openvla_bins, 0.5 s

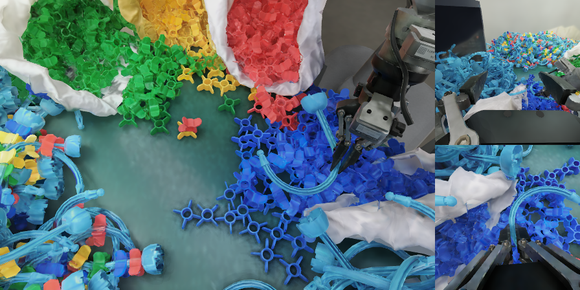R 203 39 475, -18 77 62, -90 -38 21, 11. L 419 -25 177, -87 49 6, -43 -81 39, 88. Camera 541, -2 -45 -89

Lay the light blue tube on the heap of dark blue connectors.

127 133 137 128 126 128 0 128 128 128 128 128 128 255
